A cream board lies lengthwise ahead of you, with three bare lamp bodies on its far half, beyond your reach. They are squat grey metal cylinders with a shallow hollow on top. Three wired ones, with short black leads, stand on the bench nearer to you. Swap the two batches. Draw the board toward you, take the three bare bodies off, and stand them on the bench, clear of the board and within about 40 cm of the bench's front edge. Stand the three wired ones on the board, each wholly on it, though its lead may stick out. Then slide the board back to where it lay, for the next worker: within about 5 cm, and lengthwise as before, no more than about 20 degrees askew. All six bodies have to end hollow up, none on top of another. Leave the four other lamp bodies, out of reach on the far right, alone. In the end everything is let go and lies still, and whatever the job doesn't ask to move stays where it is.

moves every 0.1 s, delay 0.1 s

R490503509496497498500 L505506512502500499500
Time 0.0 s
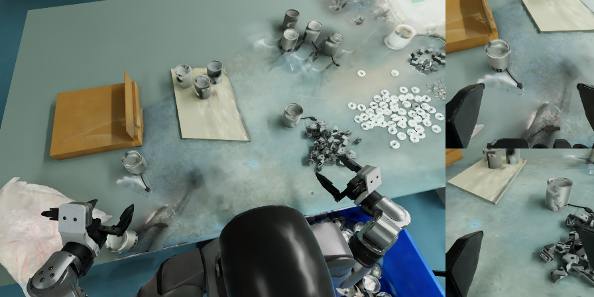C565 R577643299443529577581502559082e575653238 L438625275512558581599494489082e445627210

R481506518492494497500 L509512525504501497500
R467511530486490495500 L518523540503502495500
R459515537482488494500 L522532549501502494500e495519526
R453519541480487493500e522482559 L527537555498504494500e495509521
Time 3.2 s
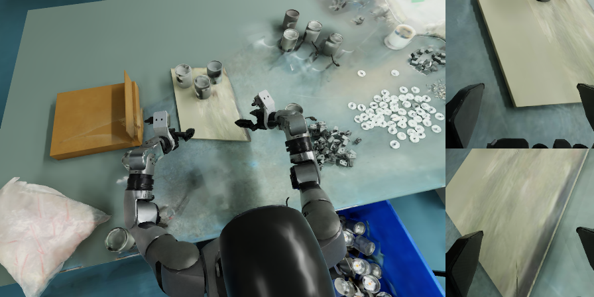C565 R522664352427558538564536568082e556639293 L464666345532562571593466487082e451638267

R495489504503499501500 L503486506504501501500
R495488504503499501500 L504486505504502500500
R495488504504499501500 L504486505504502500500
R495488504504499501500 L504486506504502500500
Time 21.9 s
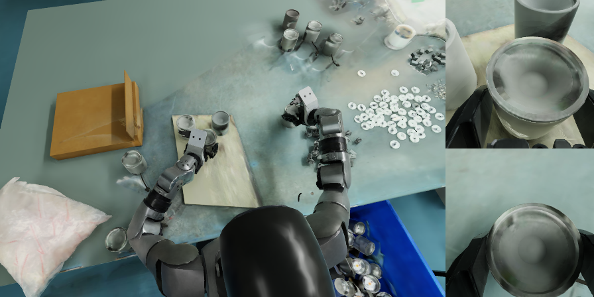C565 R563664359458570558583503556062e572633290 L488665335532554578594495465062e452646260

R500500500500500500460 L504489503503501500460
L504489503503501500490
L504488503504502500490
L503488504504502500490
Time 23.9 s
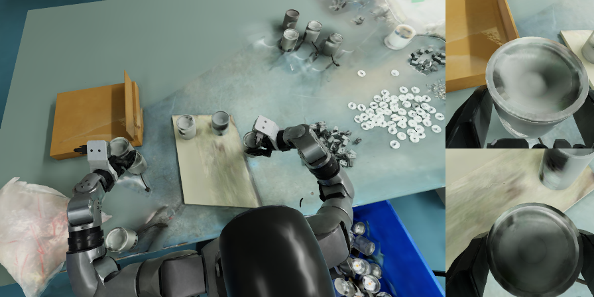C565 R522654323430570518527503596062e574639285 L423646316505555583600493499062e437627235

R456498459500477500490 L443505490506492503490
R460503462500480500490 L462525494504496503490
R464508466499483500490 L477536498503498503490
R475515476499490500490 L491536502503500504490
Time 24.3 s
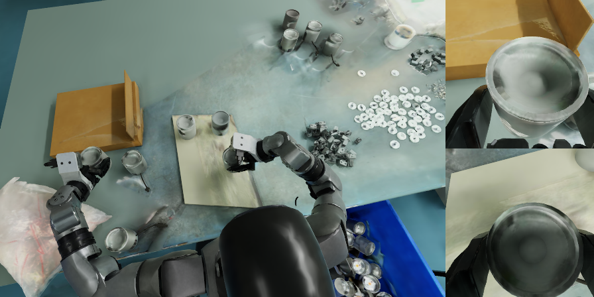C565 R506655308428569496497503600062e567641288 L405656311496554584599493509062e438630236

R483519486500495500490 L496533504503501504490
R492518495 L498518506504502504490
R496515500 L499510506503502503490
R499508502 L499498506503502503490
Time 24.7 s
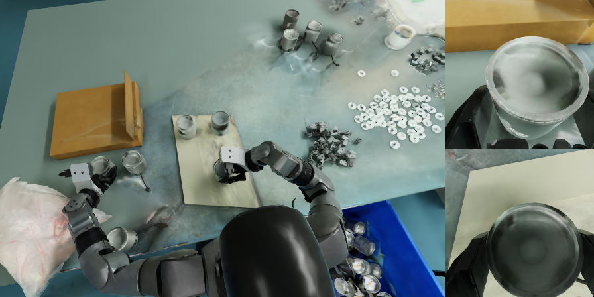C565 R502660304429570492492504600062e565643287 L404668311495553585599494509062e440636238

R499503502 L500495505502501502490
R499500502 L501495504
R499500502 L502494504
R499500502 L502495504
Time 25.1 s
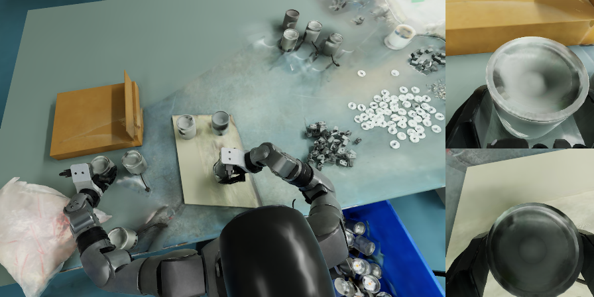C565 R502662304429570492492503600062e565644286 L404668311495552585599495509062e440637239

R499500502 L502494504
R500499502 L502495504
L502495504
L502495504
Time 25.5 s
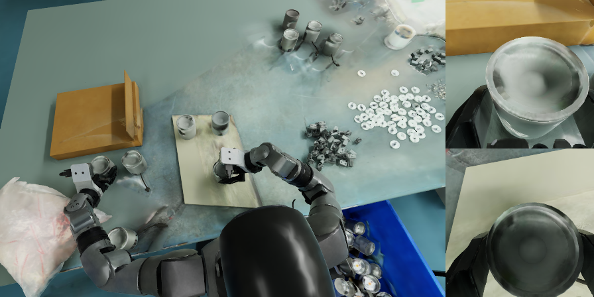C565 R501662304429570492492503600062e565644286 L404668311495552585599495509062e440637239

L502495504
L502494504
L502494504
L502495504
L502495504
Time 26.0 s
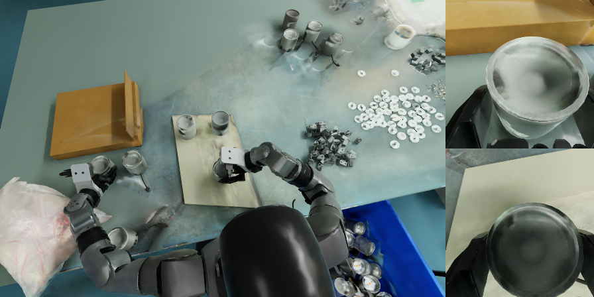C565 R502661305428569493493503600062e565644286 L404668311495552585599495509062e440637239

L502495504
L502494504
L502494504
L502495504
L502495504
L502495504
L502495504
L502494504
L502495504
L501495503
L501495503
L501495503
R499500500500500500520 L500495503502501501520
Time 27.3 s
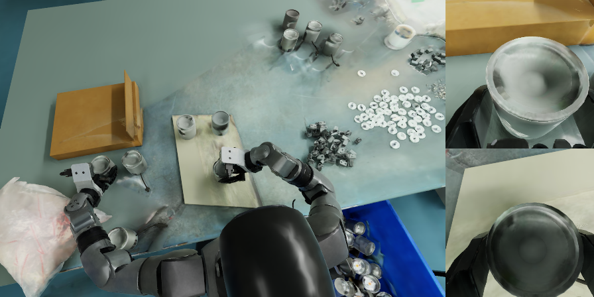C565 R502661305428569493493503600062e565644286 L404668311495552585600495508062e440637239

R499500500500500500520 L501495503502501501520
R500500500500500500517 L500495502502501501516
L500495502
L500495502
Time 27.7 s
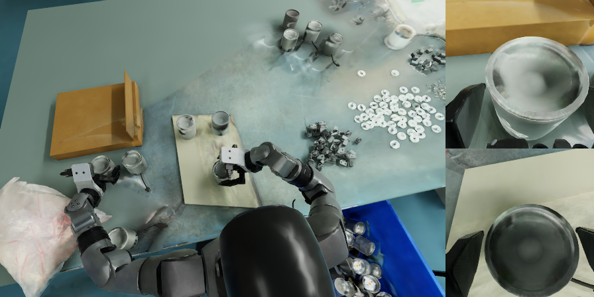C565 R501661305428569493493503600081e565644286 L404668311495552585600495508079e440637239

L499495502
L499495502
R506489499 L499486497
R513476500 L500476492
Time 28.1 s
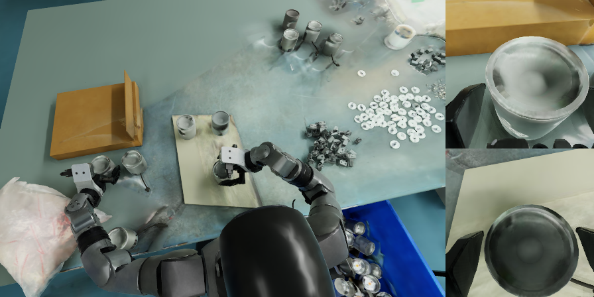C565 R502661305428569493493503600081e565643286 L404668311495552585600496508080e440636238

R521459504500501500500 L502461485
R525449508499503500500 L502447484
R518462531499512501500 L515442490499501500500
R508480550498519501500 L529449495493501499500
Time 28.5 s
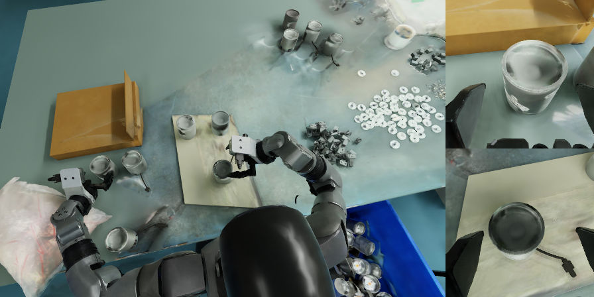C565 R509647309428570497497500600081e567637290 L404658304495555584600496509080e438630231

R502496566497525501500 L544460505488502500500
R501500573499527500500 L551479507484501499500
R500503567499524499500 L550492507484501498500
R501503562500523499500 L543500503484501498500
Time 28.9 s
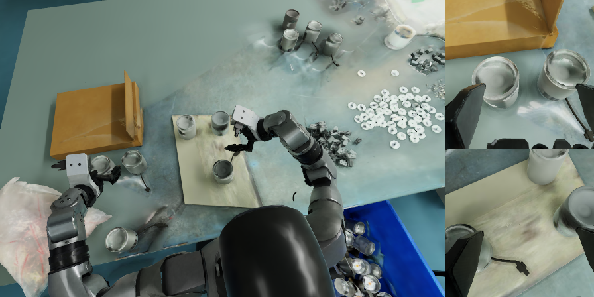C565 R509644328429568515523503597081e563632295 L417648305495567574600498508080e437619228

R502503547500517499500 L532505500486500499500
R501502534500513499500 L523504499490500499500
R502499520500507499500 L513505498494500499500e500497506
R500498509 L505501499e499502503
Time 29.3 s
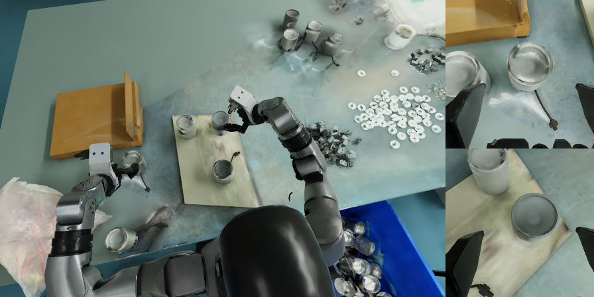C565 R509646343434570528542504591081e556630298 L428649306497577564600498508080e437613232

R500497503 L500498500
R499496502 L498498500
R499496501 L498496501
R499496501 L499495502
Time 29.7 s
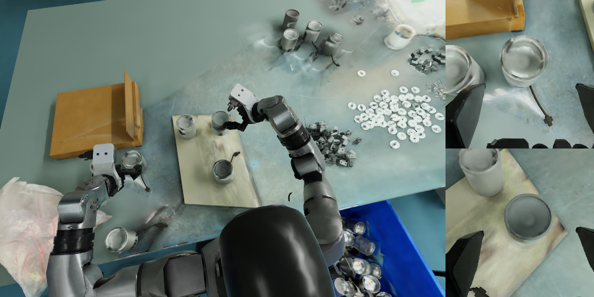C565 R509646344434570529544504590081e555629298 L429650305498579562600497507080e437614233

R499496501 L499495502
R499496501 L499495502
R499496501 L498495502
R498496501 L498495502
R499496501 L498495502
R499496501 L499495502
R499496500 L499495502
R499497500 L499495502
R499497500 L498495502
R499497500 L498495502
R499498500 L498495502
R499498500 L499495502
R499498500 L499495502
R499498500 L499495502
R499498500 L499495502
R499498500 L498495502
R499498500 L498495502
R499498500 L498495502
L499495502
L499495502
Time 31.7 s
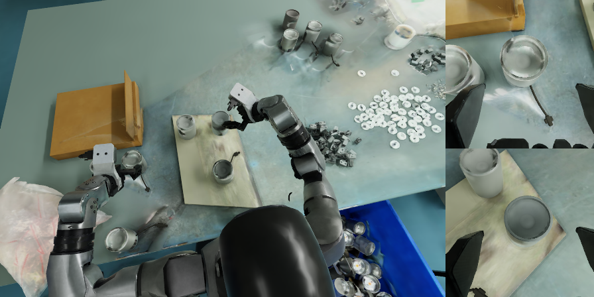C565 R509645344434570529544504590081e555629298 L429650305498579562600497507080e437614233

L499495502
R494507502501503500500 L497503508503497501500
R489516503501506500500 L496512515505494501500
R484525506500507500500 L496519521507492501500
R487530510500508500500 L496526521506491501500
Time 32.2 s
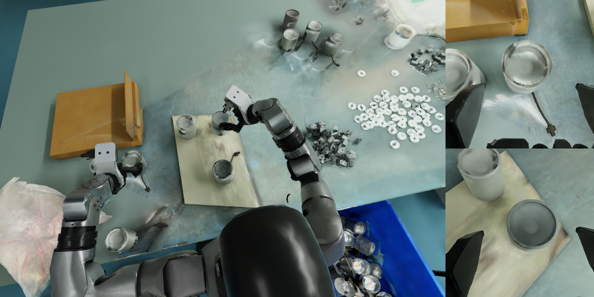C565 R505648344435569531546503589081e552631298 L429653308495577564599497511080e437617234

R487531512500505500500 L493525522506491502500
R488530511 L491524521506491503500
R492525510 L490519517506492503500
R493520507 L491513515505493504500
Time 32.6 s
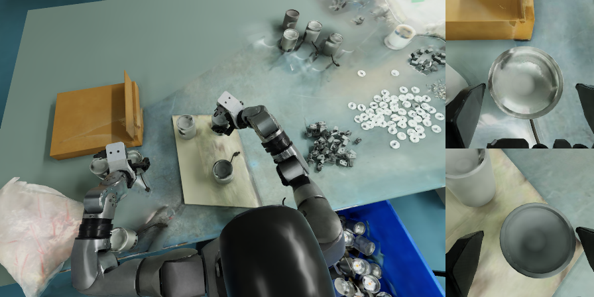C565 R500658347437569534551504586081e547634296 L429664315490573567598495520080e437627239

R495511504 L493503510504496503500
R496505501 L496498506503498502500
R498501500 L496494503502499502500
R497500499 L497494503
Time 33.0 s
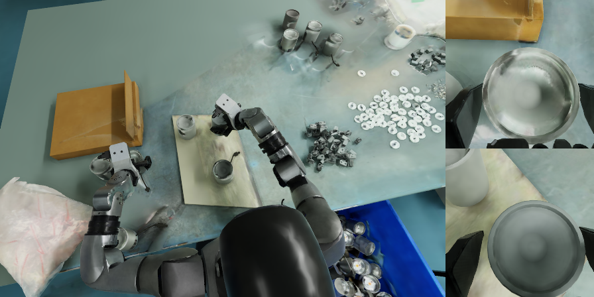C565 R499662349437570535552504586081e545635296 L427667317486571569597496524080e438631240

R498500499 L497494503
R498500499 L497494503
R498500499 L498494503
R498500499 L498494503
R498500499 L498493503
R498500499 L498493503
R498500499 L498494503
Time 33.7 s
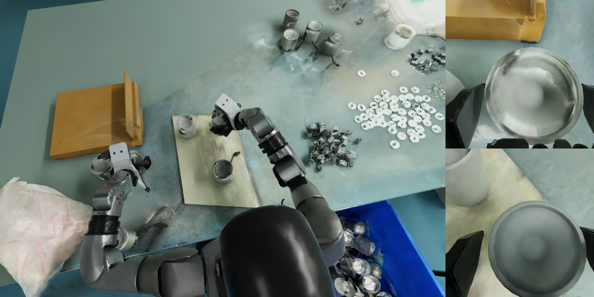C565 R499662349437570535551503586081e545635296 L427667317485571568597496525080e438631240

L498494503
L498493503
L498494503
L498494503
L498493503
L498493503
L498494503
L498494503
L498493503
L498493503
L498494503
L498494503
L498493503
L498493503
R500500500500500500460 L498494503502500501460
R500500500500500500460 L498494503502500501460
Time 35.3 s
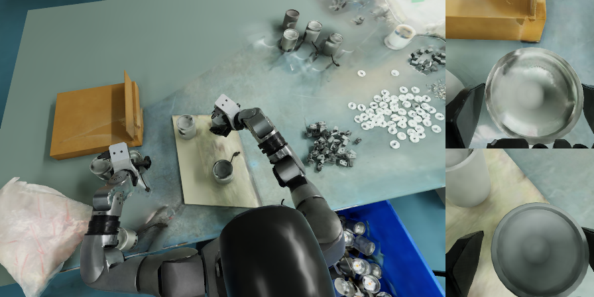C565 R499662348437569535551503586074e545635296 L427667317485572568597497525073e438631240

R500500500500500500460 L498493503502500501460
R500500500499500500460 L498493503502500501460
R500500500499500500460 L498494503502500501460
R500501500499501500460 L498494503502500501460
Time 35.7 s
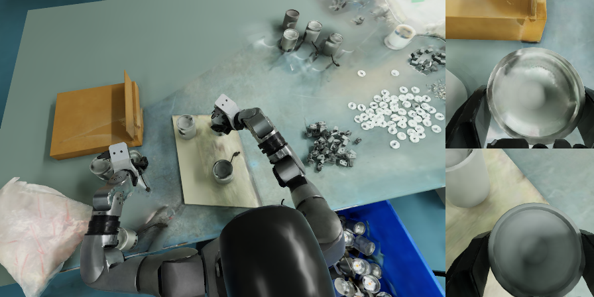C565 R499662349437570535551503586062e545635296 L427667317485571568597497525061e438631240

L498494503
L498494503
L498494503
L498494503
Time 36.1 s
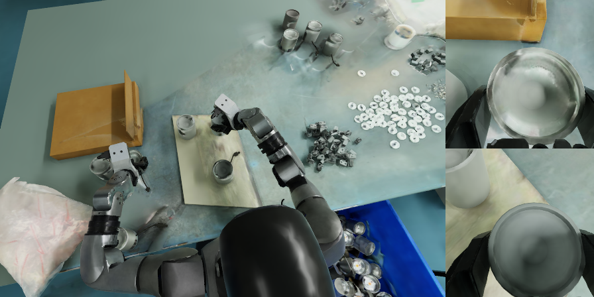C565 R499662349437569535551503586062e545635296 L427667317485571568597497525061e438630241

R505490500 L502481503
R509480501 L505468504
R524477503501503500490 L528466503501507500490
R535477506502506501490 L548472501501514499490
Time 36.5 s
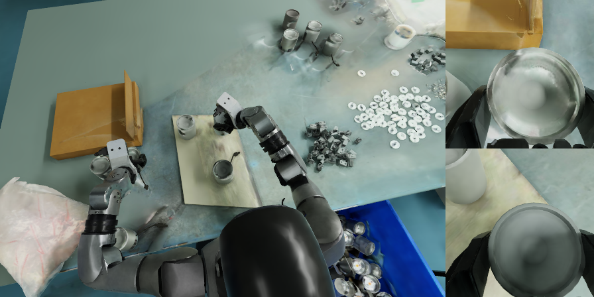C565 R502660349439571535553503585062e547634296 L428661318484570569597498524061e437629241

R546484507501509501490 L565484498500521499490
R552491508500512501490 L570489498501524500490
R553494507501512502490 L572494503501525500490e506515521
R553494508501512502490 L572498506499526500490e510518531
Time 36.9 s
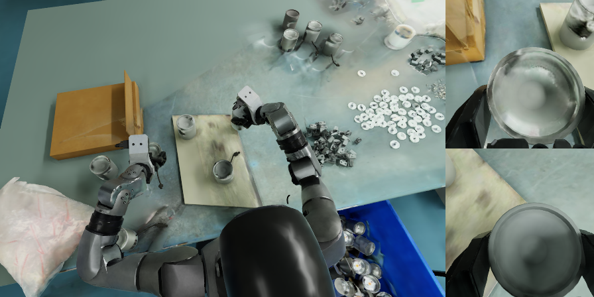C565 R521656351446571544565502576062e557634295 L452655319504569572600498497061e438629246

R556491510502512502490 L570501514498526501490
R556492510502513502490 L563502520498525502490
R557493510502513501490 L560507528497524502490
R555493510502512501490 L554507534498522502490
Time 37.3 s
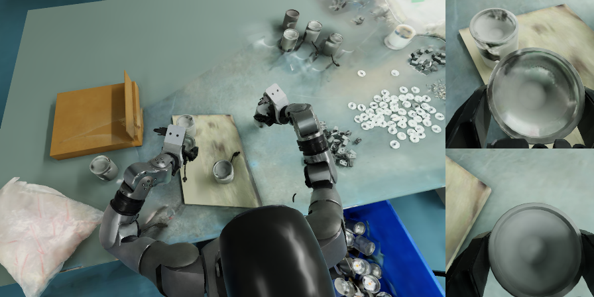C565 R538655353452571551575502566062e565635293 L476652326525568569595496469061e443632259

R550502510502511501490 L551508536498521502490
R543513507501509502490 L546509536499520503490
R530518506501505501490 L534519528499513503490
R522518505502503500490 L525527519500507502490
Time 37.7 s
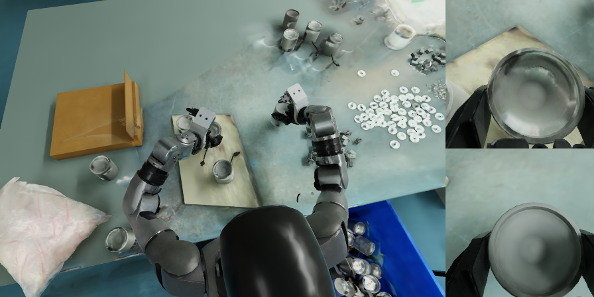C565 R553658355457571556582504557062e571635290 L495655338541570558584496445061e453630273

R512515504 L511524509
R507513502 L508516505
R505505502 L504506503
R505501502 L506500502
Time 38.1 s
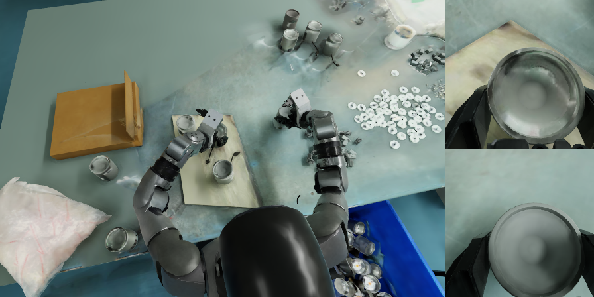C565 R556664356457570557582504556062e571636289 L498664341541571556582497443061e457632276

R505499502 L506496501
R505498502 L506496501
R504498501 L506496501
R504499501 L506496501
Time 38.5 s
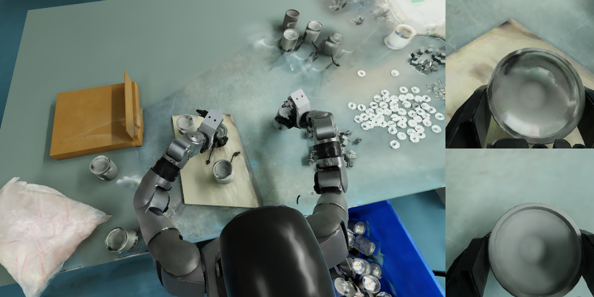C565 R556664356457570557582504557062e571637289 L498664342541571557582497443061e458633276

R504498501 L506496501
R504498501 L505496501
R504498501 L504496501
R504498501 L503496501
R504498501 L502496501
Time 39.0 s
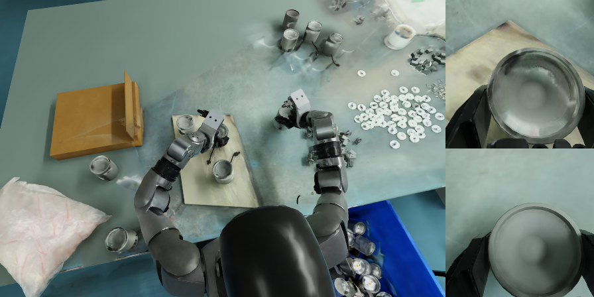C565 R556664356457570557582504556062e571637289 L499664342542571557582497443061e458633276

R504499501 L502496501
R503499501 L503496501
R502499500 L502496501
L502496501
L503496501
L502496501
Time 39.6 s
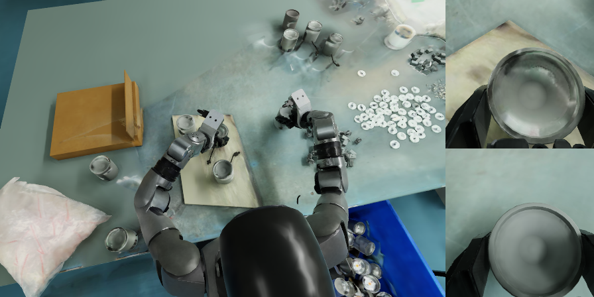C565 R557664356458570558583503556062e571637288 L499664342542571557582497443061e458633276

L502496501
L502496501
L502496501
L502496501
L502496501
L502496501
L502497501
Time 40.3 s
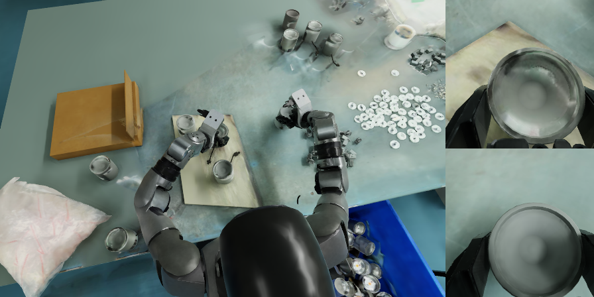C565 R557664356458570558583503556062e572637288 L499664342542571557582497443061e458633276

L502498500
hold
hold
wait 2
R500500500500500500520 L500500500500501500520
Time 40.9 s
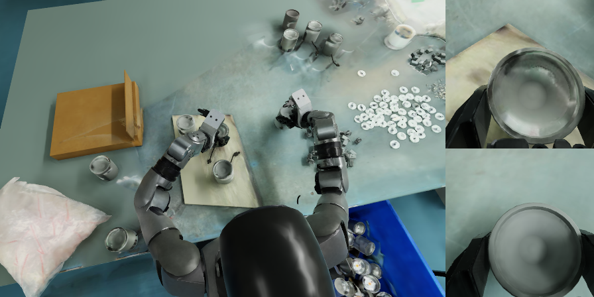C565 R557664356458570558583503556062e572637288 L500663342542570557582497442061e458633276

R500500501500500500521 L500500500500501500520
R500501500500500500517 L500500500500500500517
L498503500
L498503499
